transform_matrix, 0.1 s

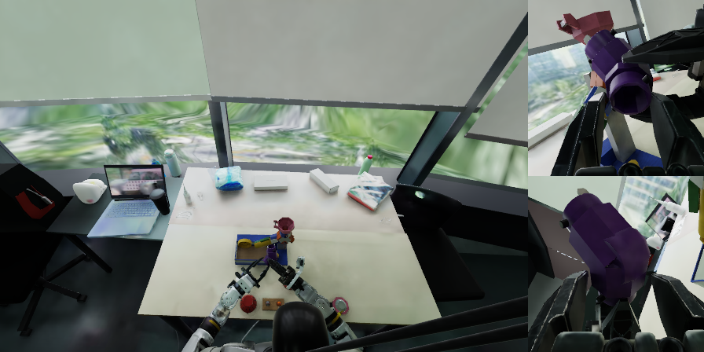R 307 63 176, 55 81 19, 40 -6 -91, 45. L 303 80 174, 68 -68 26, -60 -73 -33, 29. Camera -73 66 1016, 70 4 -71, 6 -100 0
right matrix: 0.731 0.400 0.553 0.307 -0.580 -0.064 0.812 0.063 0.360 -0.914 0.186 0.176; gripper: 0.045
left matrix: -0.420 -0.599 0.682 0.303 -0.071 -0.727 -0.683 0.080 0.905 -0.335 0.263 0.174; gripper: 0.029

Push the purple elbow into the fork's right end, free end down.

right matrix: 0.731 0.400 0.552 0.306 -0.580 -0.062 0.813 0.064 0.359 -0.914 0.187 0.177; gripper: 0.001
left matrix: -0.420 -0.598 0.683 0.303 -0.071 -0.728 -0.682 0.080 0.905 -0.335 0.264 0.173; gripper: 0.000
